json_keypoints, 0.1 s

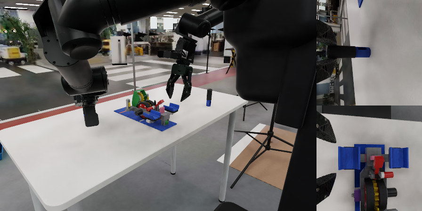R 359 -86 94, -1 27 -96, 100 1 -1, 63. L 637 223 86, 80 -33 -50, 38 93 0, 27. Camera -232 644 403, 65 -68 -34, -72 -70 0
{"right": {"points": [360.7, -118.6, 209.9, 317.9, -86.3, 94.8, 400.8, -85.5, 94.1]}, "left": {"points": [540.7, 261.9, 146.0, 645.9, 244.1, 86.3, 628.2, 200.9, 86.3]}}

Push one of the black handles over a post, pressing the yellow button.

{"right": {"points": [381.4, -135.1, 207.7, 350.3, -91.7, 96.2, 409.9, -91.1, 95.7]}, "left": {"points": [540.4, 262.6, 175.5, 639.5, 230.9, 114.8, 631.7, 212.5, 114.8]}}
